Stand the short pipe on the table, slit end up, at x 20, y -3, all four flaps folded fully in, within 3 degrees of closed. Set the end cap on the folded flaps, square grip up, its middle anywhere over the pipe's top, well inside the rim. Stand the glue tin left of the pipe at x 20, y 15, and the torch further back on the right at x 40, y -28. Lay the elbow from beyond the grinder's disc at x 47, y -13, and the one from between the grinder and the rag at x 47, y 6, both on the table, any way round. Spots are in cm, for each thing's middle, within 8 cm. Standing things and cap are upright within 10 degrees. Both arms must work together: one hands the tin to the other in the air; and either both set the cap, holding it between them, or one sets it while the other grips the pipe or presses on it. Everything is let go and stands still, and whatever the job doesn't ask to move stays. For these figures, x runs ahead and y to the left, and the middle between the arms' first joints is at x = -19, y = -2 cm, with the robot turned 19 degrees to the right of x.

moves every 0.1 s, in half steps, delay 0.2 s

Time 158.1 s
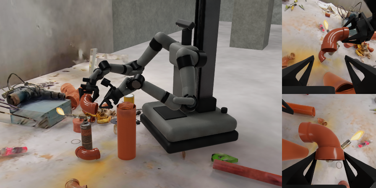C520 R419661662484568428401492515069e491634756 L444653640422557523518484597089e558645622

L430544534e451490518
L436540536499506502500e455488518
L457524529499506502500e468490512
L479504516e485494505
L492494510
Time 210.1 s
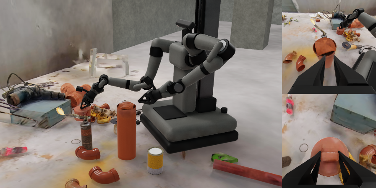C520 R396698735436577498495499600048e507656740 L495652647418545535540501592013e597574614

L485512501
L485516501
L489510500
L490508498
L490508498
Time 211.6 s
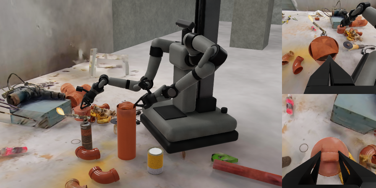C520 R396698735436577498495499600048e507656740 L489659649419547535540500592000e587579610

L495508496
L497508497
L500512496
L500512496
L502510494
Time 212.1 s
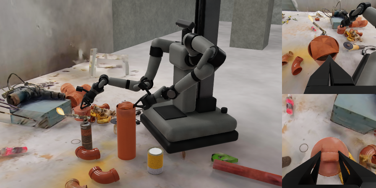C520 R396698735436577498495499600048e507656740 L489660649418546535540500592000e586580610

L504510495
L502508494
L502508494
L502508494
L502508494
L502508494
L502508494
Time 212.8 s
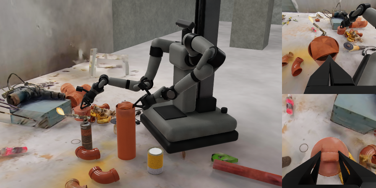C520 R396698735436577498495499600048e507656740 L488660649418544535540500592000e585581609

L502508494
L504508495
L504508495
L504508495
L504508495
R512486485500490500490 L504508495
R525472473501482498490 L504508495
R539458457501470498490 L504508495
R550454457501466498490 L502508494
R553450454503462499490 L504508495
R553450454503462499490 L504508495
R551448453503462499490 L504508495
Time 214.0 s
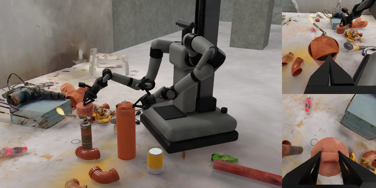C520 R402688726438577485477501597048e510658746 L488660649418544535540501592000e585581609

R551448455503464499490 L504508495
R550444452502464501490 L504508495
R546436451501462503490 L504508495
R547436449504462501490 L504508495
R546438451504462501490 L504508495
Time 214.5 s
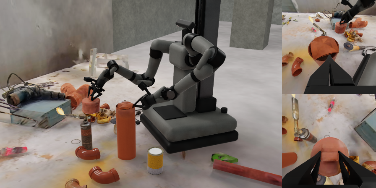C520 R417672710448577463443501582048e509655760 L488660649418544535540501592000e585581609

R546436451502462501490 L502508494
R546436451502464501490 L504508495
R546436451501464503490 L504508495
R545436448501462503490e462428533 L504508495
R544438450502462501490e459418532 L504508495
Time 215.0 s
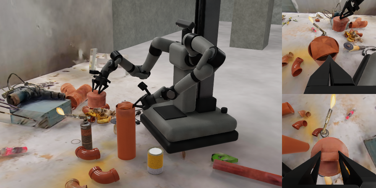C520 R429657696463577448419501558048e501644768 L488660649418544536540501592000e585581609

R536432454502466505490 L504508495
R536434454502466505490 L504508495
R543438448501462503490 L503508497
R540448449499466502490 L503508497
R532454454499472502490e478422501 L504508495
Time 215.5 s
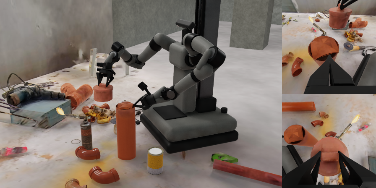C520 R443642681483578439404500527048e493626773 L488660649418544536540501592000e585581609

R526468465500478500490e485432501 L504508495
R525470462501478503490 L504508495
R525472456500476504490 L504508495
R529478455499478504490 L504508495
R531484450497478503490 L504508495
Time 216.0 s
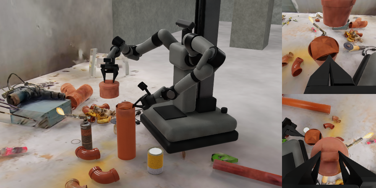C520 R453633670500578437400501502048e488611771 L488660649418544536540501592000e585581609

R532492443499476504490 L504508495
R537496441499476502490 L503508497
R537496439499476502490 L503508497
R532498442499478504490 L504508495
R529500449497480503490 L504508495
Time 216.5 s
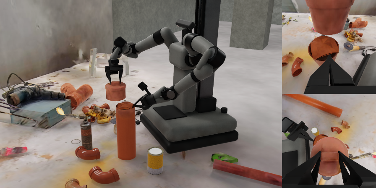C520 R464632657513578439402501480048e485605764 L488660649418544536540501592000e585581609

R523502460497486501490 L504508495
R514508473499492502490 L504508495
R511516483499494502490 L504508495
R511518487 L504508495
R506516489 L503508497
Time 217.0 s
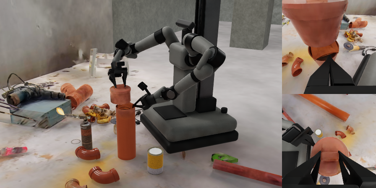C520 R471633648521578441406501467048e484604757 L488660649418544536540501592000e585581609

R500510494499500502490 L504508495
R495514496 L504508495
R495516496 L504508495
R497518497 L503508497
R499518497 L504508495
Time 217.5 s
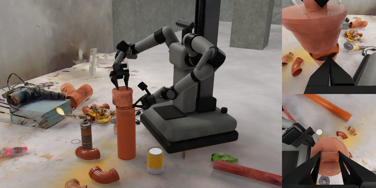C520 R474635646522578442406501465048e484605756 L488660649418544536540501592000e585581609

R499512497 L504508495
R495508496 L504508495
R491504497 L504508495
R492504497 L504508495
R492504497 L503508497
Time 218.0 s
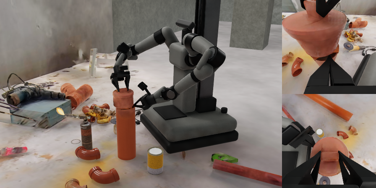C520 R475638646522578442406501465048e484607756 L488660649418544536540501592000e585581609

R492504497 L503508497
R492504499 L504508495
R494504500 L504508495
R496502500 L504508495
R496502500 L503508497
L503508497
L504508495
L504508495
L503508497
R498502499500500500531 L503508497
R498500499500500500531 L503508497
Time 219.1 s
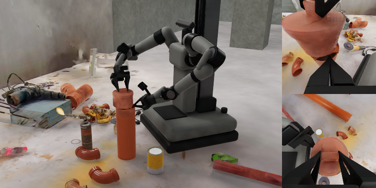C520 R474638646522578441406499465048e484607756 L488660649417544535540501592000e585581609

R500500500501500498528 L503508497
R508498501499498497508 L504508495
R508498501 L504508495
R504500501 L504508495
R504498500 L503508497
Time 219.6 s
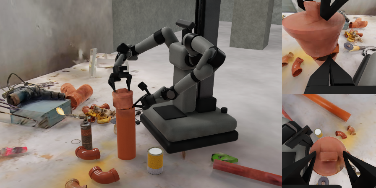C520 R473638646520578441406499466077e484607756 L488660649418544535540501592000e585581609

R502488505 L503508497
R500478511 L504508495
R496472516 L504508495
R496482516 L504508495
R494480515 L511498493
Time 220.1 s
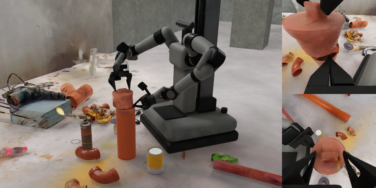C520 R473636646522577440406499465077e484607757 L488660649418544535540501592000e586581609

R498480516 L519490490
R496476516 L523482489
R497478514 L518474496
R496478516 L516468504
R496476518 L514466503
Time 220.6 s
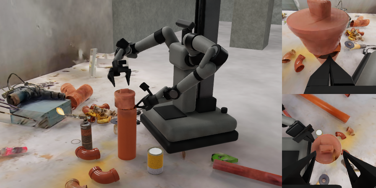C520 R472631649521577440406499466077e484604759 L491660646418546533538501593000e589579611

R496476518 L515466501
R497478514 L515468501
R497478514 L515468501
R496476516 L516468502
R496476518 L516466502
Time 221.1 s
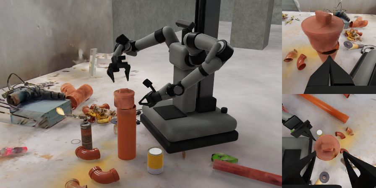C520 R471625652521577440406499466077e484601761 L495655644418546533538501592000e596574614

R496478516 L515468501
R498488510 L507476505
R500496506 L501484509
R502502505 L500490513
R502502505 L498490512
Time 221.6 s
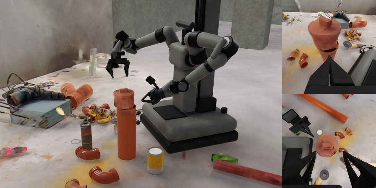C520 R470620654521577440406499466077e484598762 L499650642418546533538501593000e602570617

R503500503 L497492508
R503500503 L498496506
L499498504
hold
hold
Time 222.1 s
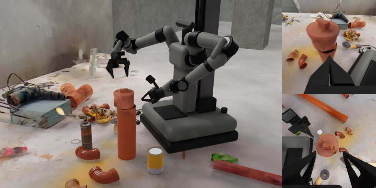C520 R470621654521577440406499466077e484598762 L499649644418546534539501592000e602570618

hold
L499498502502500501540
L499496502502500501540
L499498502500500500540
L500498500500500500540
L499498497500498500540
L499500497500498500534
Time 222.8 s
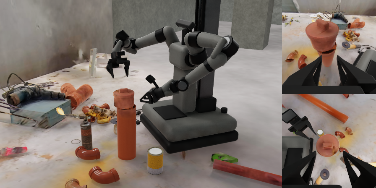C520 R470620655521577440406499466077e484598762 L499649644418545535540500592049e602570618

L499500497500498500517
L501500498500498500506
hold
hold
hold
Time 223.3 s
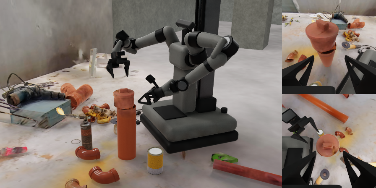C520 R470620655521577440406499466077e484598762 L498649644418545535540500592089e602570618

hold
hold
hold
hold
hold
hold
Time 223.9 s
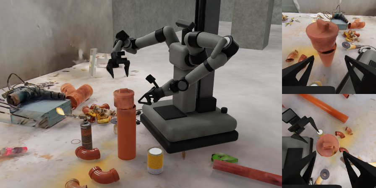C520 R470620655521577440406499466077e484598762 L499649644418545535539500592089e602570618

hold
hold
hold
hold
hold
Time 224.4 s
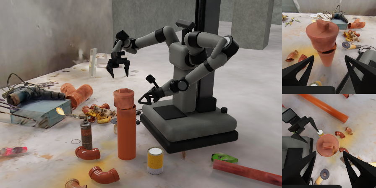C520 R470620655521577440406499466077e484598762 L499649644418545535539500592089e602570618

done
